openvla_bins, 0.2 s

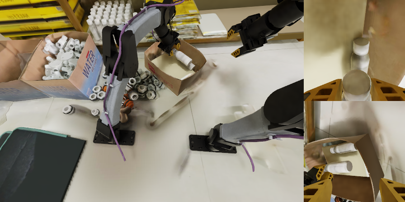R 315 -217 427, -11 2 99, 31 95 2, 50. L 125 -281 618, 53 27 81, 67 -72 -20, 27. Camera 482, -5 -45 -89

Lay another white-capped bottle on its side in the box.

128 128 128 128 128 128 136 128 132 135 126 125 130 0
